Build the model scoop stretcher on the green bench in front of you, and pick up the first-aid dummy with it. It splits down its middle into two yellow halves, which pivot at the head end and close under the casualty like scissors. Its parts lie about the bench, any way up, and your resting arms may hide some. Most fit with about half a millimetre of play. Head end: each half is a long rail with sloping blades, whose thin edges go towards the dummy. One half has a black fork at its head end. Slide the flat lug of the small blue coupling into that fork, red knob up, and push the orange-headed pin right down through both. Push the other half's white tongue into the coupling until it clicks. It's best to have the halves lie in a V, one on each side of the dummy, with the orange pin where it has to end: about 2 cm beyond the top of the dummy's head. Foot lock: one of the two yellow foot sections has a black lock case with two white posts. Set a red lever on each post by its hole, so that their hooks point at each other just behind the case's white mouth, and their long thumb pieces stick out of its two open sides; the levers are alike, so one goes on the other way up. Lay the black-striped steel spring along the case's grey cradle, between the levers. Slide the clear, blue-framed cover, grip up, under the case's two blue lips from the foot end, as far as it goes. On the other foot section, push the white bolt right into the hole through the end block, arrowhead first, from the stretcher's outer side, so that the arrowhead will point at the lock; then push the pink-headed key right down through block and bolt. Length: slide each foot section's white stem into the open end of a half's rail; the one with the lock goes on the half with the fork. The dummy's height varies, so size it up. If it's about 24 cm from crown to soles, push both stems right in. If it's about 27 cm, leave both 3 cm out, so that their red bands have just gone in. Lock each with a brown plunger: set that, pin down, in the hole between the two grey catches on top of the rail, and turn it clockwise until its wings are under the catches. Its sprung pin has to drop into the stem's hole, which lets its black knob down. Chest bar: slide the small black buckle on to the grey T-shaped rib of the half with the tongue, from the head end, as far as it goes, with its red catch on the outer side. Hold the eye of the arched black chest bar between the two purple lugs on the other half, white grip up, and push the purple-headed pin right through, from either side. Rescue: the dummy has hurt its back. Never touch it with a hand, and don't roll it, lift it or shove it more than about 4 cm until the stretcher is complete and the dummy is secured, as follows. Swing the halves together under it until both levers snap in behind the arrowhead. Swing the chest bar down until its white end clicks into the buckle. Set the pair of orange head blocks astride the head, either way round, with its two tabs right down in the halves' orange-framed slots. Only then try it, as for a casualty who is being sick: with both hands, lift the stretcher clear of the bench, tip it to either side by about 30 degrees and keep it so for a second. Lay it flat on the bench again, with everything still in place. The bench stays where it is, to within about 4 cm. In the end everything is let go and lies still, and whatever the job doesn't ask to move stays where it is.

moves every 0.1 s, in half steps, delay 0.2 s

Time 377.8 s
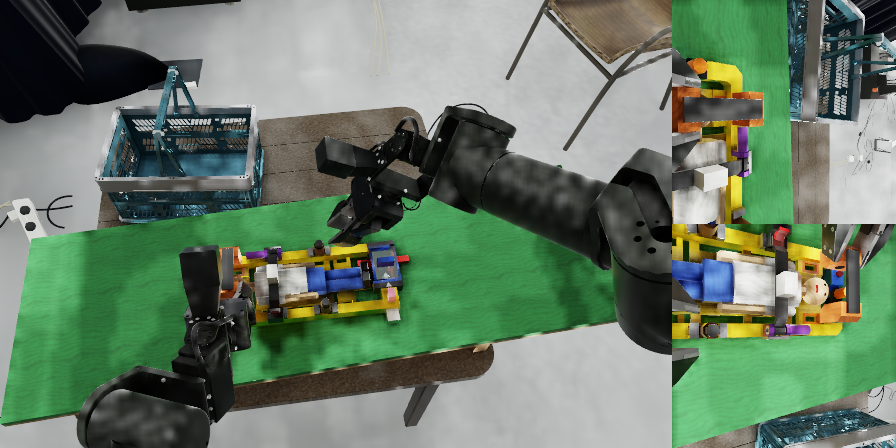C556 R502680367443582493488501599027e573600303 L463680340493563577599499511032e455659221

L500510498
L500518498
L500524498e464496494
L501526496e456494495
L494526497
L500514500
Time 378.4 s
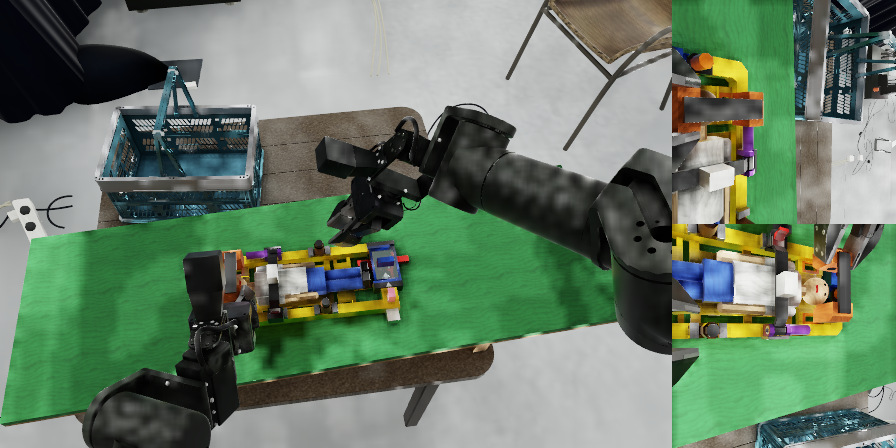C556 R502680367443582493488501599027e573600303 L464683340493563577599498511032e453658220

L502514498
L500516498e471494502
L500518498e465492501
L496516499
L500514500
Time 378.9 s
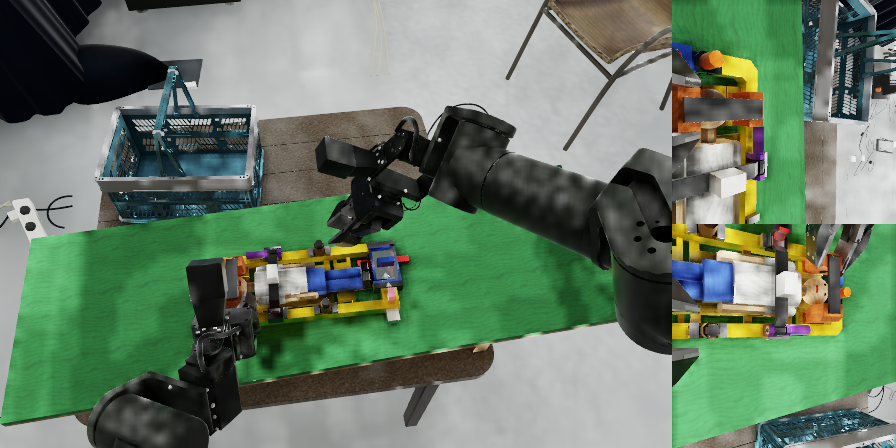C556 R502680367443582493488501599027e573600303 L464687340493564577599498511032e447658219

L500516500
L500510498e486496502
L500506498e485496504
hold
hold
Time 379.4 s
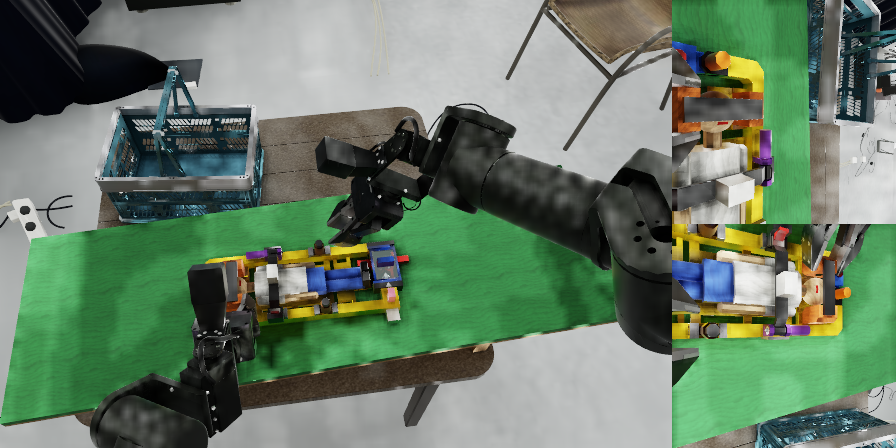C556 R502680367443582493488501599027e573600303 L463690340492563577599498511032e444657219

hold
hold
L500502498498500502514
L500502498498500502513
L502502500500500500512
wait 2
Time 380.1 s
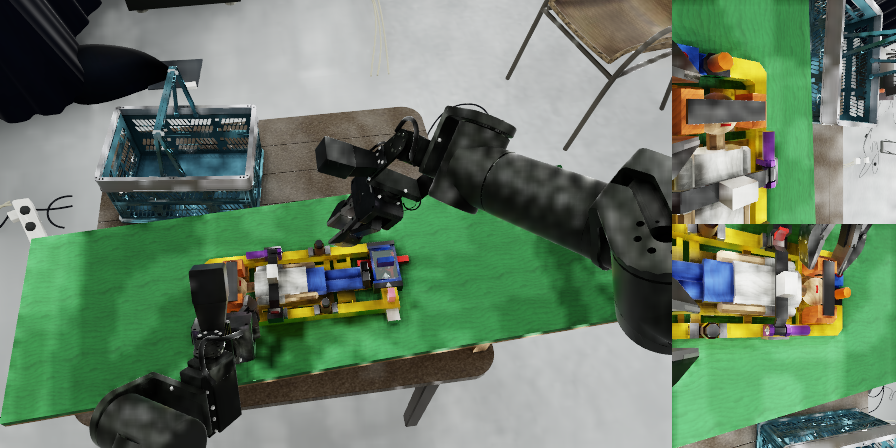C556 R502680367443582493488501599027e573600303 L463690340492564576599500511042e443657219

hold
hold
L501490492
L502482486
L501474480
L500466478
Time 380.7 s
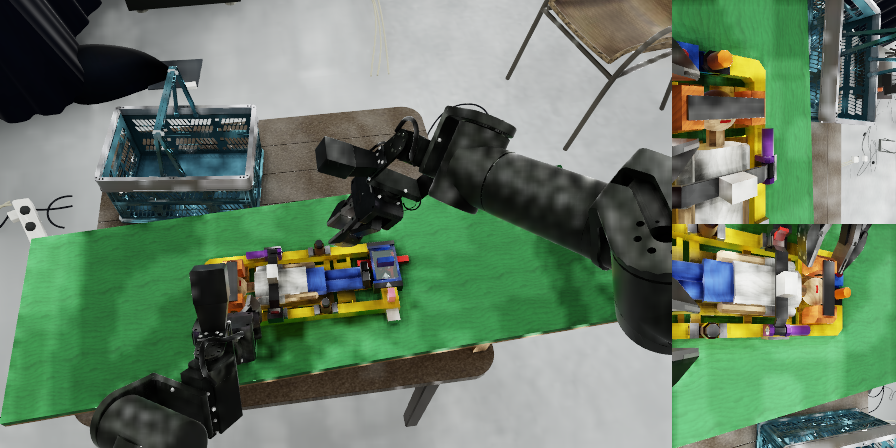C556 R502680367443582493488501599027e573600303 L464689339492564577599499510044e443657219

L500460478e481496493
L499458480e478494497
L496476489
L496490499
L496498501
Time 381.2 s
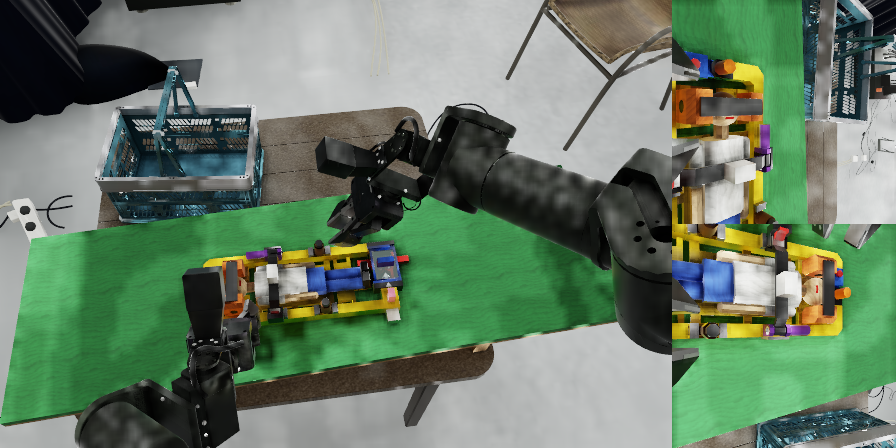C556 R502680367443582493488501599027e573600303 L465681334493564577599499511044e441656217

L496498501
L496498499
L496498501
L496498501
L496498499
L496498499
L496498501
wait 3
L503490496502510498500
L507482495504518499500
L515480496508536499494
L526484500512550498494
L530490503512558504491
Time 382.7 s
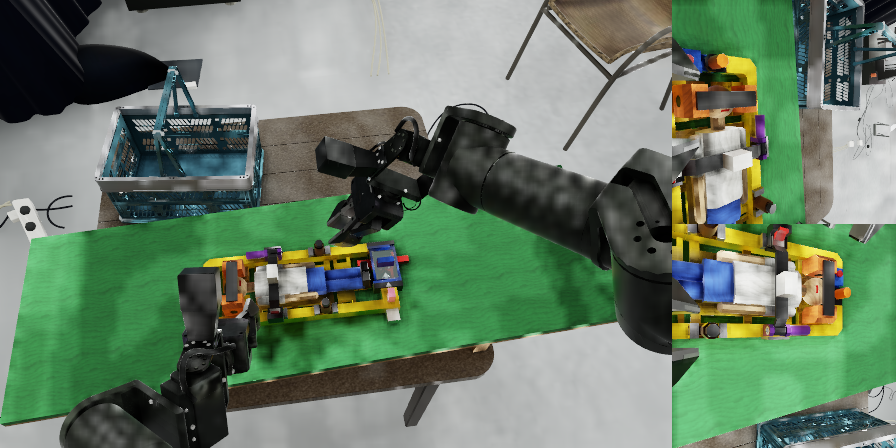C556 R502680367443582493488501599027e573600303 L467678333502562578600497500043e435654216

L540496504509564506494
L543496509504566511492
L543498511502564514494
L546494513501564518492
L548496514498562524495
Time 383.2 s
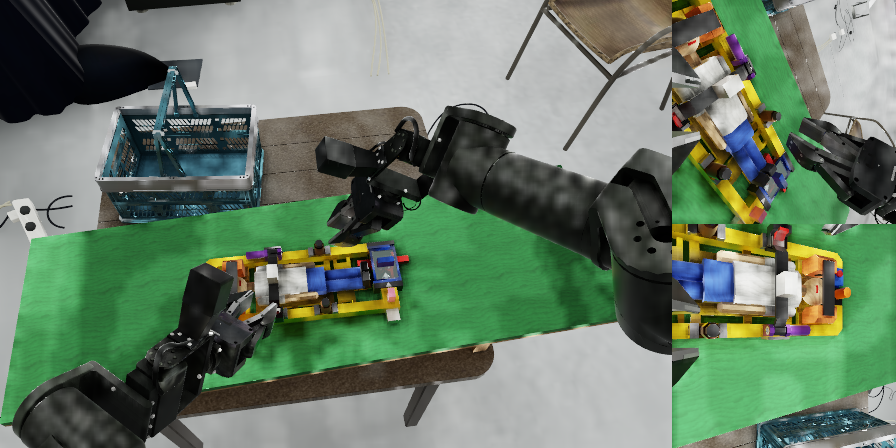C556 R502680367443582493488501599027e573600303 L478677334544557569585500447032e416642222

L550494518493560529500
L551494520489558531500
L553492521486552536500
L552494518483548542500
L548496518481542542500
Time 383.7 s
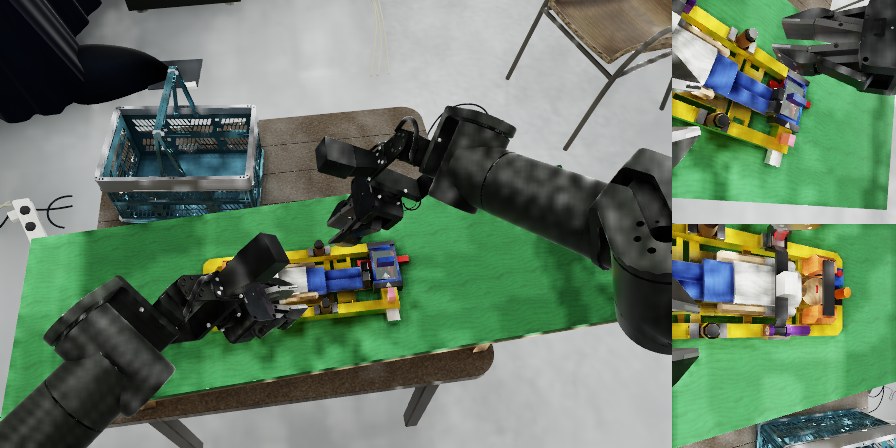C556 R502680367443582493488501599027e573600303 L490678335558574534543507410026e414629246

L540498518481534544500
L528504515487522532500
L525506510493514521500
L510508504496506512500
L506502501
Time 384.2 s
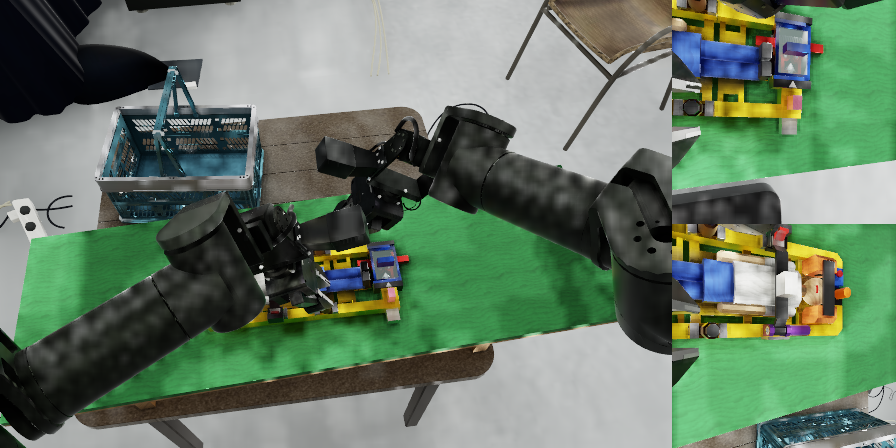C556 R502680367443582493488501599027e573600303 L499679338537593506514500401026e428615269

hold
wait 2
R498516500 L502516500
R496530499 L504532501
R493542495 L508540499
R488542496 L511540498
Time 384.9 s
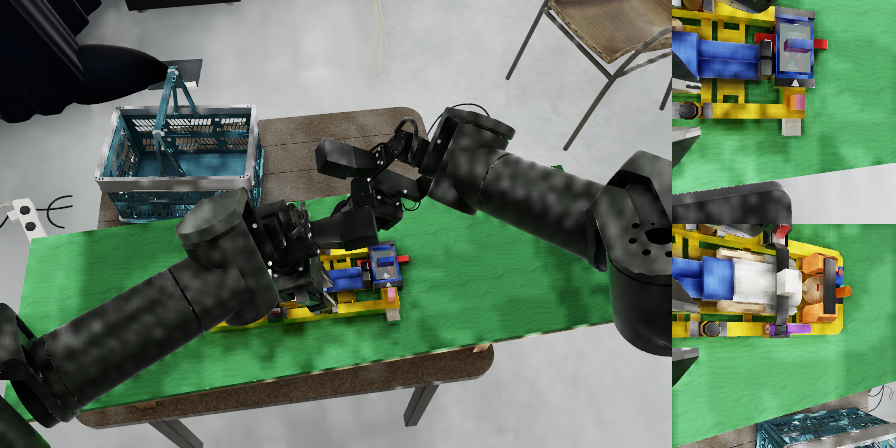C556 R501682367443582493488500599027e572602303 L500682338534594504512500401026e432614272

R486538496 L512536498
R486532496 L513534496
R488522498 L511526498
R490516498 L511522498
R494508499500500500473 L508512499500500500474
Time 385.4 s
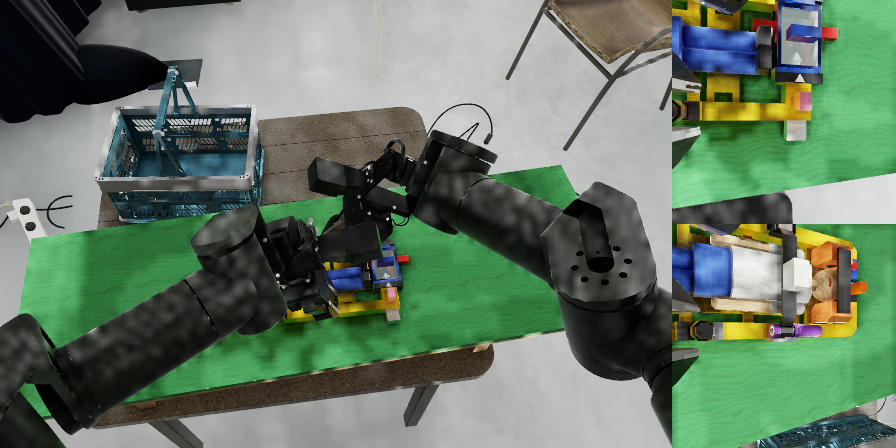C556 R498690366443582493488501599027e564609300 L502690339534594504512500401026e435618271

R498504500500500500473 L505506497498500500474
R500500502500500500483 L502502498500500500484
R500500500500500500485 L502500500500500500485
R500500500500500500485 L502502500500500500485
R500500500500500500485
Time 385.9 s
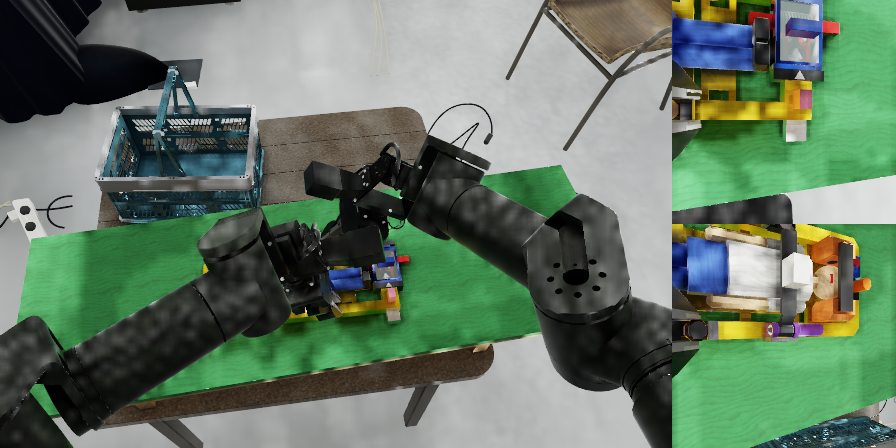C556 R497692366443582493488501599016e560611298 L503692338534594504512500401016e436619271

hold
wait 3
R500496500 L500496500
R500492500 L500492500
R500486500 L502488500
R500482502 L502484502
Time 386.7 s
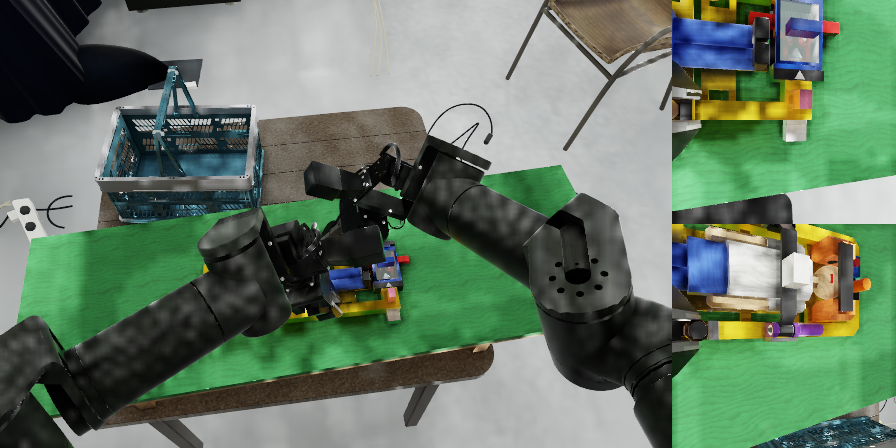C556 R497692366443582493488501599016e560610299 L503692338534594504512499401016e436619271

R497474504 L501476504
R497466506 L499468506
R497460506 L499464506
R499458506 L501462506
R499454506 L501456506
